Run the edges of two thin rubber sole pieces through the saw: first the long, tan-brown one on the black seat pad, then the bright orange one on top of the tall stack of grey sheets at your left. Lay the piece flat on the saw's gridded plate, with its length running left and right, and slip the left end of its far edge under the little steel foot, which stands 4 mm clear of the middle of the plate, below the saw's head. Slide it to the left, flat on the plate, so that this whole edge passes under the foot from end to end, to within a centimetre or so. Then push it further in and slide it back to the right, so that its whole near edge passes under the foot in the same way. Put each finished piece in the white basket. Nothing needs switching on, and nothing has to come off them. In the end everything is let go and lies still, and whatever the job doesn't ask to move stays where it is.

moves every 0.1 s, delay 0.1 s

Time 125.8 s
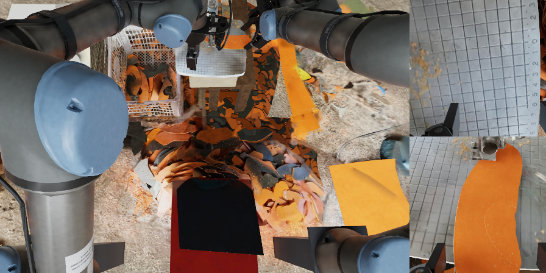C569 R536688412439579494492500600079 L495685388500600500487500401068

R500501498500500500472
R500500499500500500472
R501500500500500500472
R501500500500500500486
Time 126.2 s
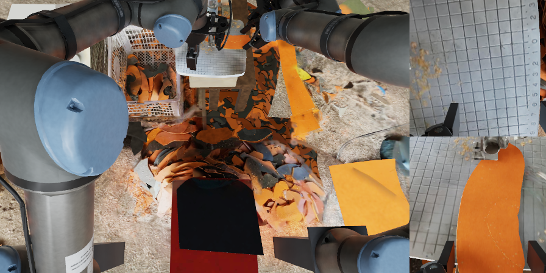C569 R536689411439579495492500600061 L495685388500600500487500401068

R501500500500500500494
R501500500500500500494
R500500500500500500494
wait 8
R502498499 L500500500500500497500
R503497499500499500490 L500500500500500494500
R505498498500498499490 L499499501499500491500
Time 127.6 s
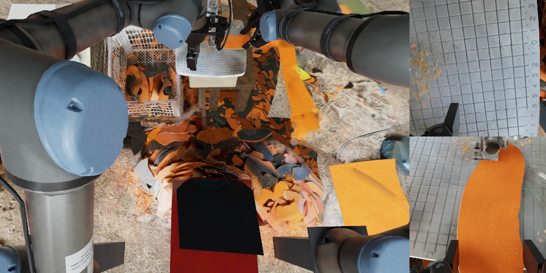C569 R537688411439579494492501600057 L495686387502600499486499401068

R506499498 L499497501499500490500
R509499498501498499490 L499497501499500489500
R511499497501497499490 L499497500499500489500
R511500495501497499490 L499497501499500488500
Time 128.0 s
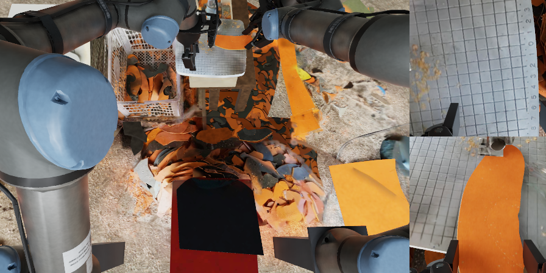C569 R539688410440580493489500599057 L495686387514599497486499401068

R510500494500497499490 L499497501499500488500
R507500491 L499498501499500487500
R504499487500499498490 L499498501499500487500
R500499485 L498497501499500487500
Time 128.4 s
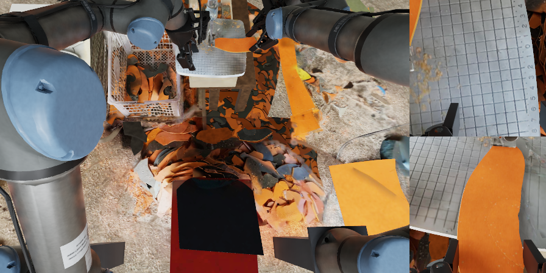C569 R542688407441580491486500599057 L495685387530595495486500401068

R498499484 L498496501499500487500
R496500485 L498497500498500488500
R495500485 L499498500498500488500
R493501486501500499490 L499498500499500489500
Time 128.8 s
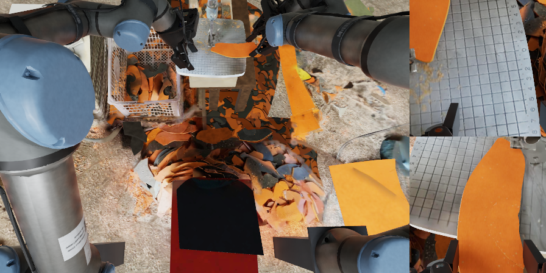C569 R541688402442581491486500599057 L494685387544589493486500401068

R492501487 L499499500499499489500
R491500488500500498490 L498499501499499491500
R490500489 L498499501499500492500
R489500489 L499500500500500495500
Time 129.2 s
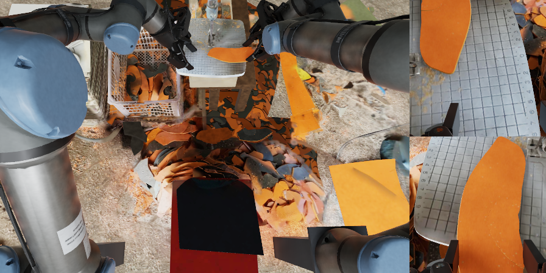C569 R538688397443582492486500599057 L494684387556583492487500401068

R488500490501500499490
R487500491
R486500492
R486501493
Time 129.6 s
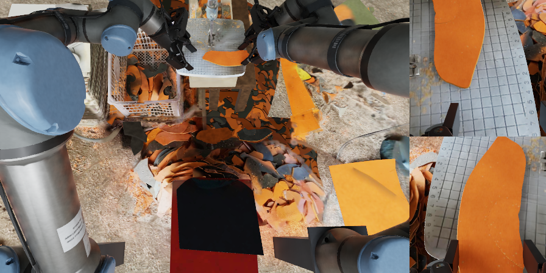C569 R533688393444583492486500599057 L494684387558581492487500401068

R485500494
R485501494
R485501494
R485501495
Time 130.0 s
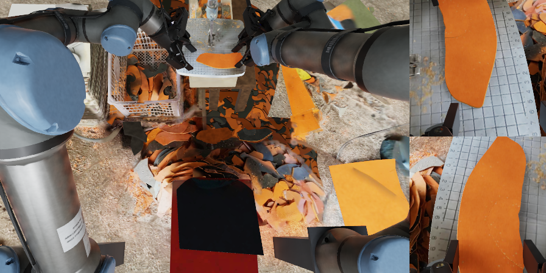C569 R528688391444583492486500599057 L494684387558581492487500401068

R485500496
R485500496
R485501496
R484501497
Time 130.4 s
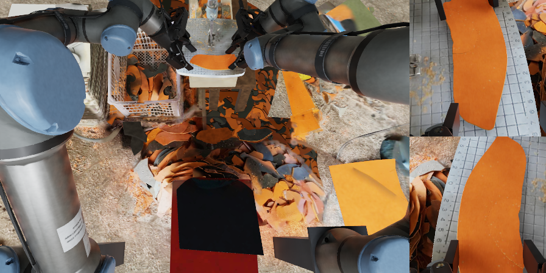C569 R522688389444583492486500599057 L494684387558581492487500401068

R484501497
R484501498
R484501498
R484503499
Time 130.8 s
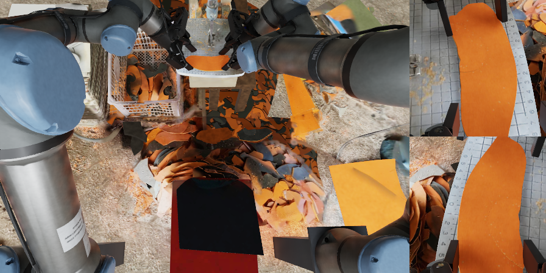C569 R517688388444583492486500599057 L494684387558581492487500401068

R484504499
R490503500500500499516
R496502500500500499516
R500502500500500499516
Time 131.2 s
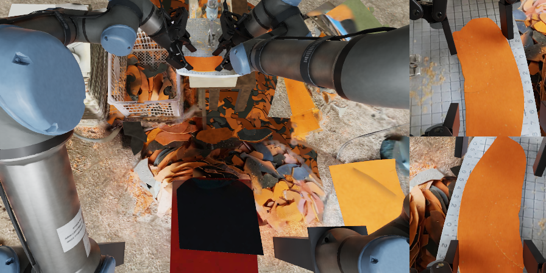C569 R512688388445583492486500599061 L494684387558581492487500401068

R500500501500500500509
hold
hold
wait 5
R503496499500500500514
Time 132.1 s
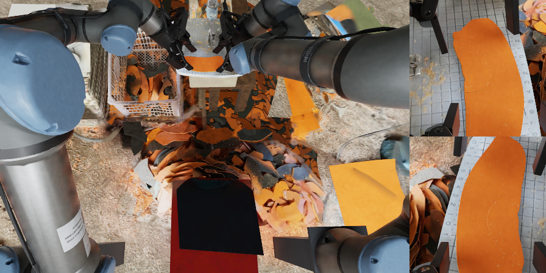C569 R512688388445583492486500599073 L494684387558581492487500401068

R506492499500500500514
R510490498500500500514
R513491497
R515493497
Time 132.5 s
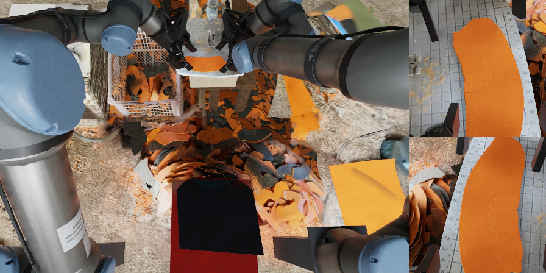C569 R514687388445583492486500599087 L494684387558581492487500401068

R515493497
R514494497
R514494497
R515495497 L501501500500500507500
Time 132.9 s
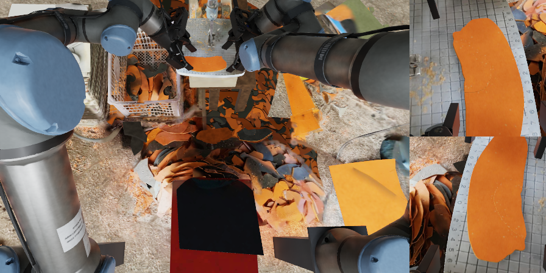C569 R520685387445583492486500599087 L494684387558581492487500401068

R515495498 L502501500501500514500
R510496498 L503500500501501513500
R508496498 L503500500502501512500
R508496498 L503501501502500512500
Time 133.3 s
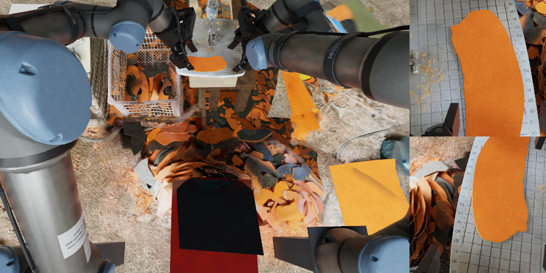C569 R524684386445583492486500599087 L494684387547588493486499401068

R510495498 L504501500502500514500
R509495498 L503500500502500513500
R508495498 L503501500501500512500
R507495498 L502502500501500511500
